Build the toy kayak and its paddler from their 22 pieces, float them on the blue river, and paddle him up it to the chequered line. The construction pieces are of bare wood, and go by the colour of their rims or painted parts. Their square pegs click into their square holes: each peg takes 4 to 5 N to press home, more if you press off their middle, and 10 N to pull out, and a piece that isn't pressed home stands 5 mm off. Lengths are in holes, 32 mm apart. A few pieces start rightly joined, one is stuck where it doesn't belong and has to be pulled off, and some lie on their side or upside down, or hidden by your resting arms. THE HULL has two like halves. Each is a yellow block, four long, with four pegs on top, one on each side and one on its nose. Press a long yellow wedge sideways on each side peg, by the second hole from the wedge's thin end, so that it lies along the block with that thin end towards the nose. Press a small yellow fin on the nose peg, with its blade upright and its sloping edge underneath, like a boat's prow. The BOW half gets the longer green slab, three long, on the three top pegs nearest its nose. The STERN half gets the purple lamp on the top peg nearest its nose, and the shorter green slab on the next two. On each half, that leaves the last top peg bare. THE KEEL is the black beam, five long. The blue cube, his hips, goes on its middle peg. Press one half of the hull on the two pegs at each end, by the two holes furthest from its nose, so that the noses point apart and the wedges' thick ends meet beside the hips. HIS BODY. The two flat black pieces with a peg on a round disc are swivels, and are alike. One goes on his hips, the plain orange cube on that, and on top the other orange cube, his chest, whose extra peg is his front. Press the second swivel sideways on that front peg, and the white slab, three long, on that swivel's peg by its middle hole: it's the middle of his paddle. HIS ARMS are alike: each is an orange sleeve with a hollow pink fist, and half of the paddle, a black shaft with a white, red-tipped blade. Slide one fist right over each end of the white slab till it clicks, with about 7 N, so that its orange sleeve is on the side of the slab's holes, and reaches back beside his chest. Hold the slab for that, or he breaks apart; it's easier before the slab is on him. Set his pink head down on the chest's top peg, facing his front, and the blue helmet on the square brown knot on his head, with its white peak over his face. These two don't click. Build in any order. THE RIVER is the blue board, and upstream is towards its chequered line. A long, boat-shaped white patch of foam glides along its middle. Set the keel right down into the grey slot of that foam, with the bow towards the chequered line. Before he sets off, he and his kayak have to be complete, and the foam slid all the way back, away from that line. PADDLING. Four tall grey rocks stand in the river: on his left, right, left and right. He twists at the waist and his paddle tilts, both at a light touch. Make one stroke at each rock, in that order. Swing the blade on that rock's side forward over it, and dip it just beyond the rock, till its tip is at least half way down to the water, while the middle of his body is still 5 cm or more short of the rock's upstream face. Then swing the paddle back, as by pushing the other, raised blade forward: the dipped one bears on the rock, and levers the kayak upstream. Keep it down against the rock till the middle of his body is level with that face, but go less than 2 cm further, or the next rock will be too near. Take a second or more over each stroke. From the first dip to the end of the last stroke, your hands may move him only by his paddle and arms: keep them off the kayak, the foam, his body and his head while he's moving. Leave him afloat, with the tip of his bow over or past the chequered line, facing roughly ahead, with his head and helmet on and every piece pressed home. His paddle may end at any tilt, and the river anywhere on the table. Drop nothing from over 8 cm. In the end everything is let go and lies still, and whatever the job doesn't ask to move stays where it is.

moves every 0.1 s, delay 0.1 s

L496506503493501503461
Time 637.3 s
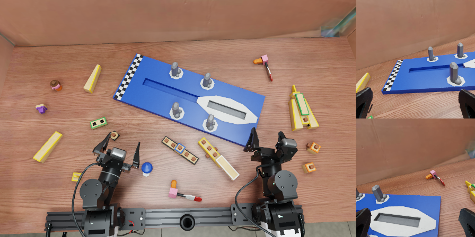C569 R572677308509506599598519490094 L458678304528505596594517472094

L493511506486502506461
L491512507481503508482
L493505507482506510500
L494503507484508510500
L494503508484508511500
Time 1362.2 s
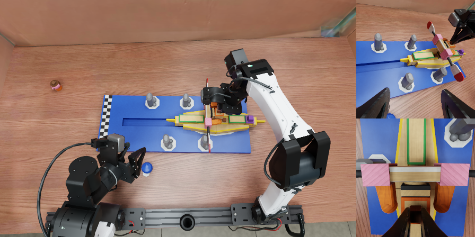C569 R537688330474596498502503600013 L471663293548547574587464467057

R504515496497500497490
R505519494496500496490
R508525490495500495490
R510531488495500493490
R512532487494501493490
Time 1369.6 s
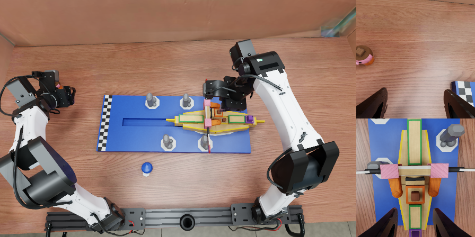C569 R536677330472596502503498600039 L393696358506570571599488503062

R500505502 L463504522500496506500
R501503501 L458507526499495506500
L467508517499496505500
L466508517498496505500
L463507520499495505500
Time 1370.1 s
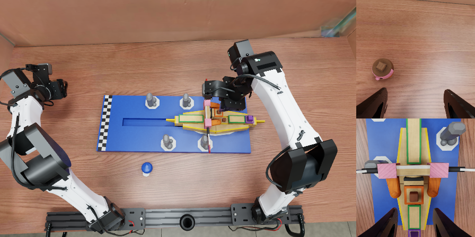C569 R537677331473596502503498600039 L384700366501571570599492507062

L457508525499495506500
L466509516498495504500
L469492510502496505500
L470474507506496506500
L473471505506497506500
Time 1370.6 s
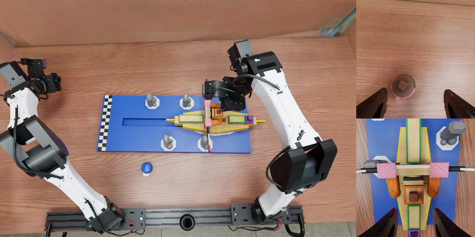C569 R537677331473596503503498600039 L372699374493570571599498512062

L482492503502498504500
L491512501499499501500
L495522501
L496519500
L498519498497500499500
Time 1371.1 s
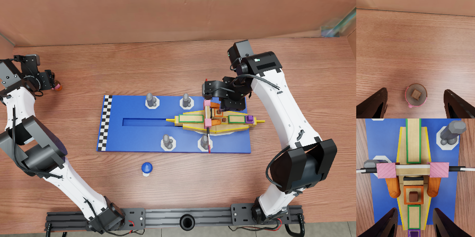C569 R537678331473596502503498600039 L370700375491569572599500513062

L500520498496501499500
L500522498496501499500
L499520498497500499500
L499517498
L499516498
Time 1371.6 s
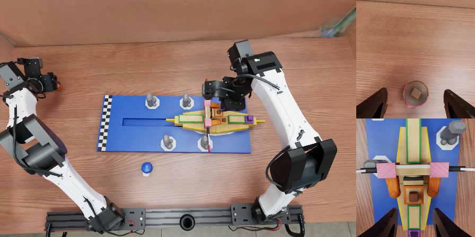C569 R537678331473596502503498600039 L370704375491570571599499513062

L500519498497500499500
L501521497496501499500
L501517498497501499500
L501512498
L500509499
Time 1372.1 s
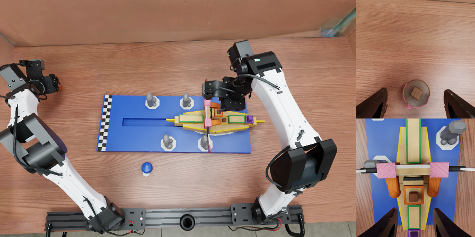C569 R537678331473596502503498600039 L370708375492571570599498513062

L501508499
L500508499
L500508498
L500508499
L500508499
L501509499
L501508499
L500508498
L500508499
L501508499
L500508499
L500508499
L500508499
L501508499
L501508499
L500507499
L500506499
L500506499
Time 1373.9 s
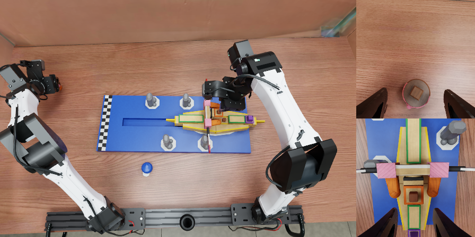C569 R537678331473596502503498600039 L370708375492571570599498513062

L500506499
L500505499
L500505499
L500504499
L500503499
L500503499
L500513501499503499500
L501524503500505499500
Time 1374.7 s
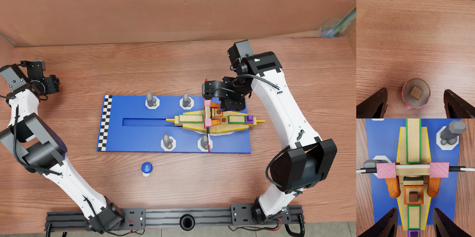C569 R537678331473596502503498600039 L370710375492572569599498512062

L494513505502505500500
L489492508506504501500
L492486508506503501500
L494490506505502501500
L498500502
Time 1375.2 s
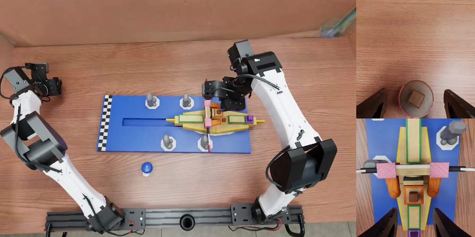C569 R537678331473596502503498600039 L370715376495572570600499509062

L499505501501501500500
L501510499
L503513498
L504513498499501498500
L504514497498501498500
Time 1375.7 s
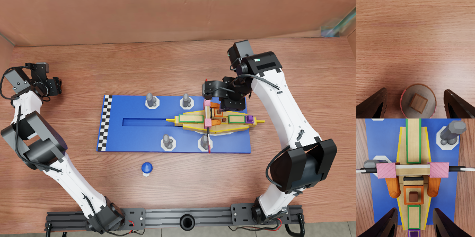C569 R537678331473596502503498600039 L370716377494571570600499509062

L504514498
L503512498
L502509498
L502506498
L502505498
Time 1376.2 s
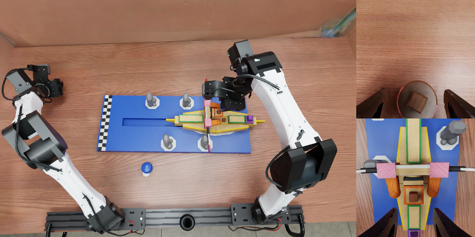C569 R537678331473596502503498600039 L370718376495572570600499509062

L502504498
L501503499
L501502500
L501502500
L501502499
L501502500
L501502499
L501502499
L501502499
L501502499
L501502499
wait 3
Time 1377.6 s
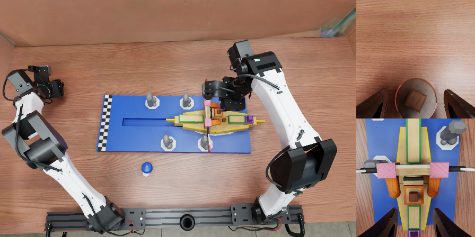C569 R537678331473596502503498600039 L370719376495572569600498508062

hold
R508501495502507502500 L501500501500501499463
R516503491503515503500 L501500501500501499463
R524499485504522505500 L500500501500501499482
R528490486506527506500 L500499501500500500487
R528489486505529507500 L500499501500500500487
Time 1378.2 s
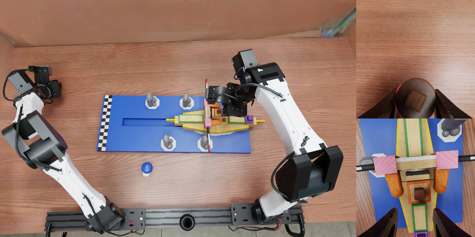C569 R543682327472595512520494598039 L371719376496572569600498508039

R527492486504529507500 L500500501500500500487
R524495487503527507500 L500485501
R522495488503525507500 L500470500
R517494491503522506500 L499461501
R517494491503521506500 L509453499502503501490
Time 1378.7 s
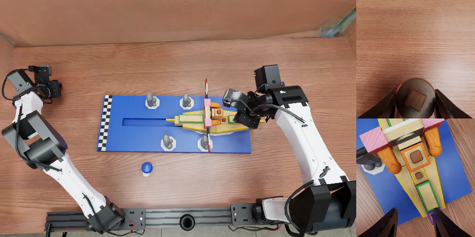C569 R552682322473593524548492587039 L372719374499575566600495508039

R518495491504522507500 L519445498505505503490
R519495491503521506500 L523440499507506504490
R517494491503520506500 L533443498507509504490
R516495492503519506500 L539451495506510503490
R517496492504519506500 L544460492505511502490
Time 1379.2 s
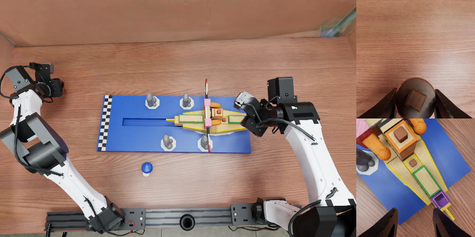C569 R558683319475591532565492576039 L381710371503575566600495501039

R513495494503515505500 L533465495505508502490
R513495494503515505500 L532464496506508503490
R515496494504516505500 L534462494506509503490
R517496492504518505500 L541461492505510503490
R513495494503515504500 L532461496506509503490
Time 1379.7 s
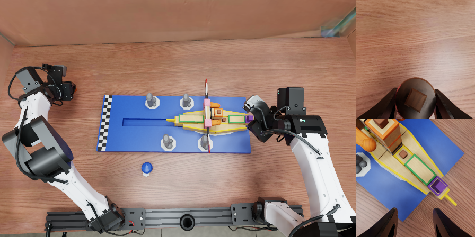C569 R564684316478589540578492561039 L397706367512575565599495488039

R513495494503516504500 L533463495506509503490
R516497494504517504500 L535467491505509502490
R519497492504519505500 L542467489505510502490
R516496494503515504500 L534467493505508502490
R515497494503515504500 L534467493505508502490
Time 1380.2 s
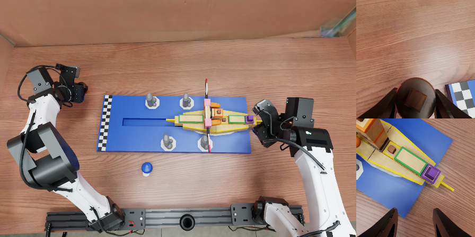C569 R569684313482587546588494547039 L410701363518574565597496477039

R516497494504516504500 L536468491505508501490
R518498492504519504500 L543469488504510501490
R515496495503515503500 L534470491505508501490
R516497494503516503500 L533470491505508501490
R518498493503517503500 L535471489504508501490
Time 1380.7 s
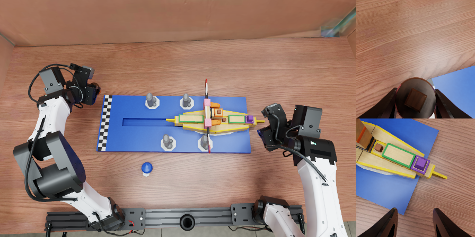C569 R574685311486585551595496532039 L424697359525574562594496467039

R520499491504519503500 L542470487504510501490
R517497494503516503500 L534471491505508501490
R515496495503514502500 L533471491505508501490
R514494496504513502500 L535473488504508501490
R515493495505513501500 L542473486504510500490
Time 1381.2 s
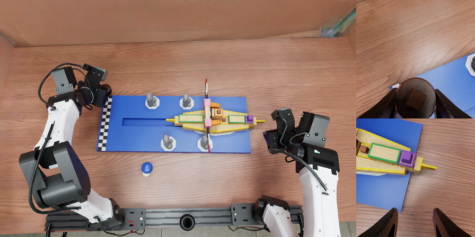C569 R578685309491584554598498519039 L437694355531574560590496458039

R513493496504511501500 L533474489505507500490
R513494496504511501500 L532474489504507500490
R513495495504511501500 L535475487504508500490
R515494494505512501500 L542473486504509500490
R512494496504510500500 L532475489504507500490
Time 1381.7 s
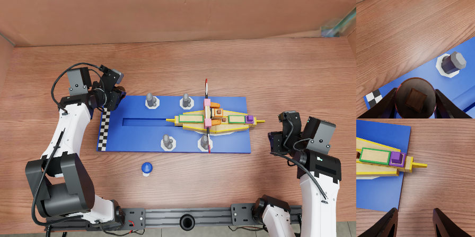C569 R582684307496581558600499508039 L452690351539573556584496446039

R509495497503508500500 L531475488503506500490
R506496498502506500500 L533477486503506500490
R506497499502505500500 L540475485503507500490
R506497499502505500500 L530476488503505500490
R504500499500504500500 L528477489503504500490
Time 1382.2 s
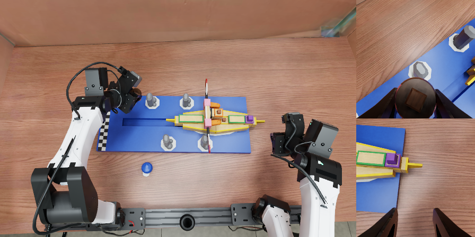C569 R583684307498580559600499505039 L468685346546573550576497435039

R503502500499503501500 L530477488503504500490
R502505500498502501500 L538474486503505500490
R502504500498503501500 L528475489503503500490
R503502500499503501500 L527474491504503500490
R503499500 L529472491504503500490
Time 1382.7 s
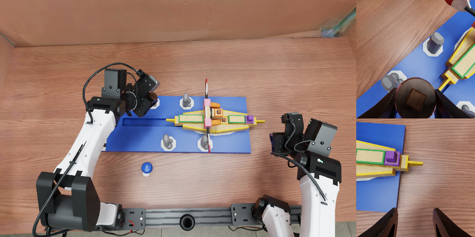C569 R583686307497582557600500505039 L480684341551574545569496428039

R503498500 L536469490505505500490
R503497500 L527467494506503499490
R503497500 L527465496506503499490
R503497500 L530465494506503499490
R502497500 L538464492506505499490
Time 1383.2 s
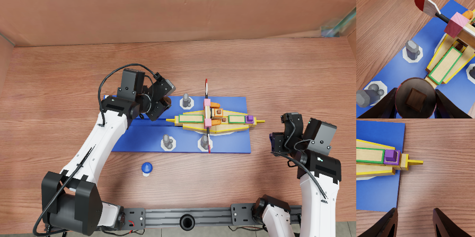C569 R583686307497582557600500505039 L496681335555574538560496420039

R503497500 L528469494505503499490
R503497500 L528470495505503499490
R502497500 L530472495504503499490
R502497500 L538472492504505499490
R503497500 L529478496503503499490
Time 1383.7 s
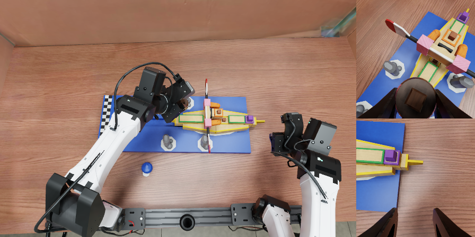C569 R583686307497582557600501505039 L509675331560573534551498414039

R503497500 L528480495502502499490
R502497500 L528480495502502499490
R502497500 L531479494502503499490
R503497500 L527479496502503499490
R503497500 L519482499
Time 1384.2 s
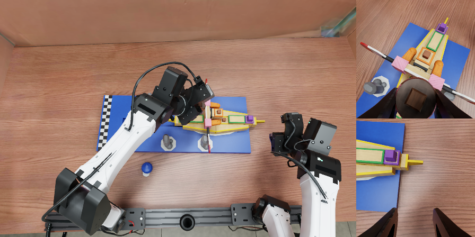C569 R583686307497582557600501504039 L522672327563573527543497410039

R502497500 L510484502
R502497500 L504485503502497499490
R503497500 L504490503502497499490
R503497500 L505495502502498499490
R502497500 L506498502
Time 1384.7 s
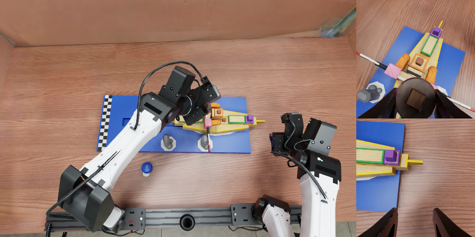C569 R583686307497582557600501504039 L524671327564572527541498409039

R502497500 L505501501
R502497500 L504505499
R503497500 L503506498500498501490
R502497500 L503506499
R502497500 L502504499
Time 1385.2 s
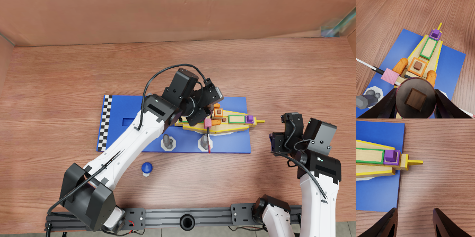C569 R583686307497582557600501504039 L526674327564572527541498409039

R502497500 L501502500
R502497500
R502497500 L500497501
R502498500 L500497501
R502498500 L500497501
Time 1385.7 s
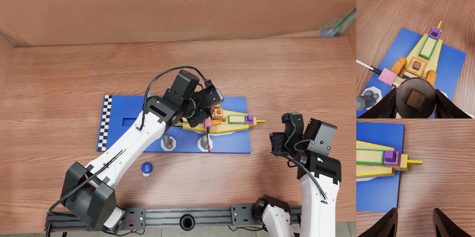C569 R583686307497582557600501503039 L526675327564572527540498409039

L500497501
L500497501
L500497501
L500497501
L500496501
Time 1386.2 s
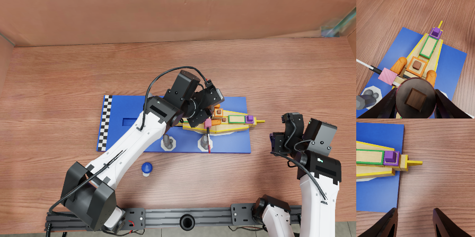C569 R583686307497582557600501503039 L526675327563572528542498409039

L500496500
L500496500
L500496500
L500496500
L500496500
L500496500
L500496500
L500496500
L500496500
L500496500
L500496500
L500496500
L500496500
L500496500
L500496500
L509498503501501499490
L518499506502502498490
L525500509502502498490
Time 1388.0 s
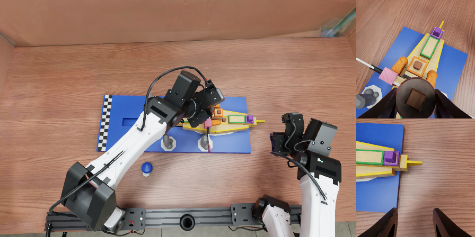C569 R583686307497582557600501503039 L528674327564571529542500409039

L525507511
L520515510
L516516509498499501490
L514514509
L512513508
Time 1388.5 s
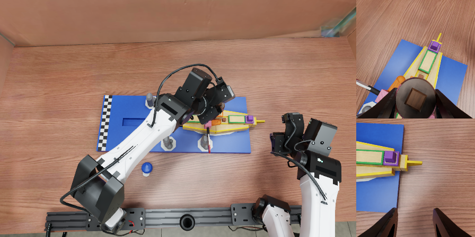C569 R583686307497582557600501503039 L536674330566569529540501408039

L511514508
L508513506
L506515505
L504516505
L504519504
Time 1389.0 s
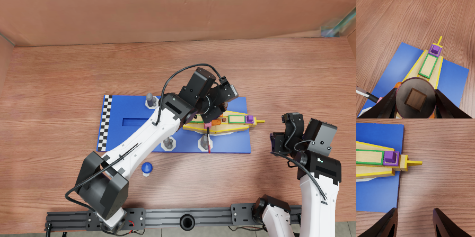C569 R583686307497582557600501503039 L538674331567568530540501408039

L502521503497499502490
L501522502496499502490
L500522501496499503490
L500523500495499503490
L500523500495500503490
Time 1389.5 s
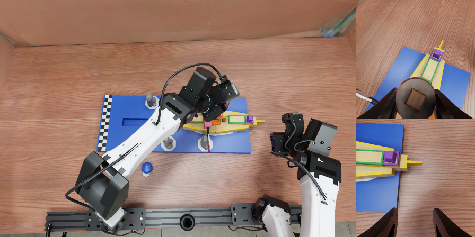C569 R583686307497582557600501503039 L539674332567567531540502409039

L500524500495500503490
L500523500495500503490
L500523500496500503490
L500522500496500503490
L500523499496500503490
L499523499495500503490
L499523499495500503490
L499523499495500503490
L499523499495500503490
L499523499495500503490
L499520499496500503490
L500512499497500502490
L500503500
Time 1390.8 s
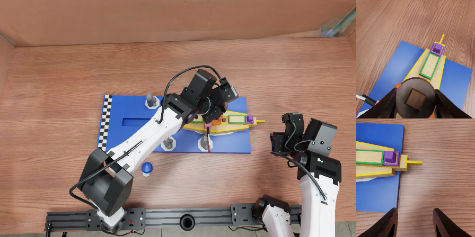C569 R583686307497582557600501503039 L538679331565570529540500408039

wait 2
L500504500
L500507499499499500490
L501509499
L500507499
L501504500
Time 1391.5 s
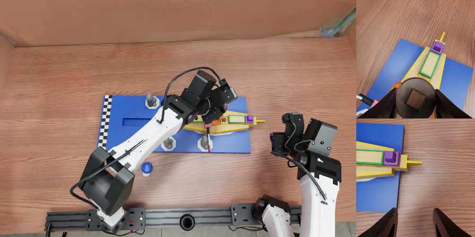C569 R583686307497582557600501503039 L538681331565570528541499409039

L501503500
L501502500
L501502500
L501502500
L501502500
L501502500
L501502500
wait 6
L499501500
L499502500500499501490
L499503500
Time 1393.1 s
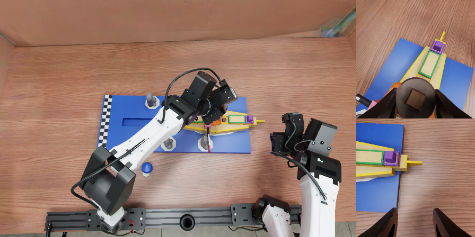C569 R583686307497582557600501503039 L538682331565570529541499409039

L499502501
L499504501499499501490
L500505501
L500506501
L500506501499500501490
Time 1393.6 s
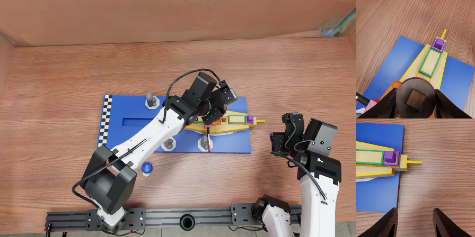C569 R583685307498582557600501503039 L538683331564571529542499409039

L499508500498500502490
L499511500497500502490
L499513501497500503490
L500516501497500503490
L499517501496500503490
L498519500496500504490
L497519499497500503490
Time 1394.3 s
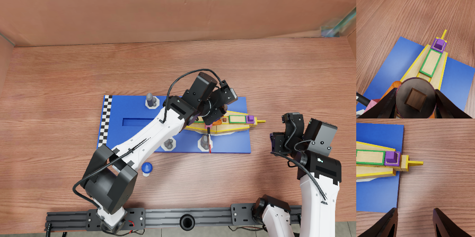C569 R583685307498582557600501503039 L539683331565571529542499409039

L495519498499499503490
L496513499500500502490
L496507497499500502490
L496508496
L496508496
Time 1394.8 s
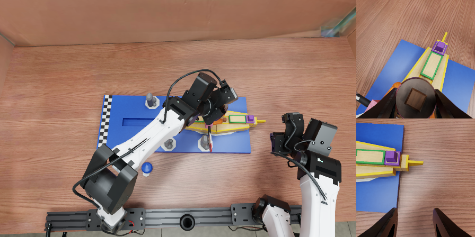C569 R583685307498582557600501503039 L539683332566569530542500409039

L496508496
L496508496
L496508496
L496508497
L496508496
L496508496
L497501497
L497494498499500501490
L499487499
L501480502
L503476504503500498490
L505473506504500496490
